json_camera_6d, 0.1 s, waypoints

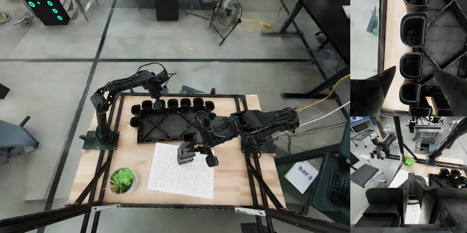R 55 129 567, -78 47 42, -25 -84 48, 11. L -103 -99 954, 17 42 89, 9 89 -44, 79. Camera 941, 0 -43 -90
{"right": {"position": [0.055, 0.129, 0.567], "rotation": [-0.579, -0.264, -0.771, -0.249, -0.843, 0.476], "gripper": 0.011}, "left": {"position": [-0.103, -0.099, 0.954], "rotation": [0.981, -0.154, -0.116, 0.089, 0.894, -0.439], "gripper": 0.079}}

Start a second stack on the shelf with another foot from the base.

{"right": {"position": [0.056, 0.132, 0.567], "rotation": [-0.584, -0.243, -0.775, -0.257, -0.850, 0.460], "gripper": 0.000}, "left": {"position": [-0.102, -0.101, 0.959], "rotation": [0.989, -0.109, -0.097, 0.057, 0.900, -0.433], "gripper": 0.079}}
